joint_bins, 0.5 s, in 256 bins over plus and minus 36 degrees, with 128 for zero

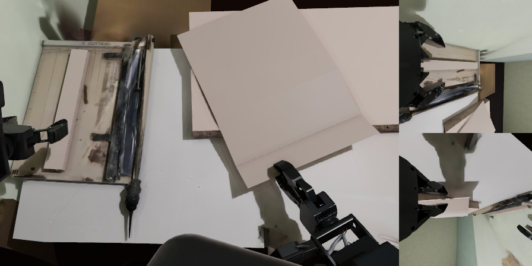R joints -7 -66 70 -126 43 36 -11, 353 -145 63, 78 46 -43, 39 19 90, 2. L joints 15 46 26 -124 72 69 23, 423 404 134, 64 -1 -77, -2 -100 0, 72. Camera 145 35 838, 35 2 -94, 5 -100 0

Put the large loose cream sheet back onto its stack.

122 100 113 135 98 98 112 0 128 128 128 128 128 128 128 224
